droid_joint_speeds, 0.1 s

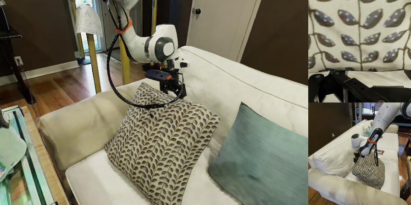R joints 7 47 -9 -104 -15 153 15, 648 -41 387, 6 -23 -97, 2 97 -22, 89. Camera 115 -486 848, 56 61 -56, 76 -65 5

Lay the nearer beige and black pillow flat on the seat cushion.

[0.02, -0.16, -0.07, -0.36, -0.04, 0.21, 0.06, 0.00]
